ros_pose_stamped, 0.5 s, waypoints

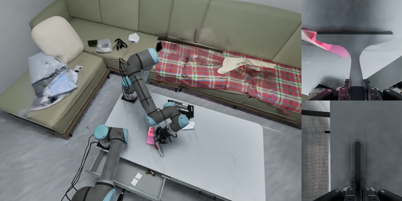R 276 -574 57, 0 100 -3, 1 3 100, 11. L 411 -155 358, -46 -36 -81, 62 -78 -1, 28. Camera 463 -425 1453, -16 46 -87, 94 33 0
right_pose: {position: {x: 0.2758, y: -0.5735, z: 0.0570}, orientation: {x: -0.004, y: -0.716, z: -0.698, w: 0.000}}
right_gripper: {position: 0.0111}
left_pose: {position: {x: 0.4113, y: -0.1553, z: 0.3584}, orientation: {x: 0.897, y: 0.316, z: -0.293, w: 0.100}}
left_gripper: {position: 0.0284}

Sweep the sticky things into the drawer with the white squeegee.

right_pose: {position: {x: 0.2758, y: -0.5733, z: 0.0570}, orientation: {x: -0.004, y: -0.716, z: -0.698, w: 0.001}}
right_gripper: {position: 0.0000}
left_pose: {position: {x: 0.4038, y: -0.1619, z: 0.3593}, orientation: {x: 0.887, y: 0.343, z: -0.288, w: 0.110}}
left_gripper: {position: 0.0000}
